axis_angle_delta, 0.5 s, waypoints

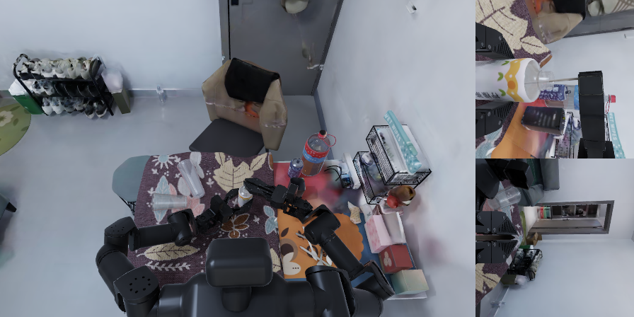R 477 -60 209, 50 86 -6, 86 -50 -1, 8. L 482 -62 77, 63 -74 -26, -76 -65 0, 63. Camera -90 5 1245, 55 -2 -83, -3 -100 1

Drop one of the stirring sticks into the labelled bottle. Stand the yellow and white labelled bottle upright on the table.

right position: -0.1 0.0 -1.0; rotation: 0.09 0.98 0.18 0.2; gripper: 0.0
left position: 0.0 0.0 0.0; rotation: -0.79 -0.61 0.07 0.1; gripper: 5.9
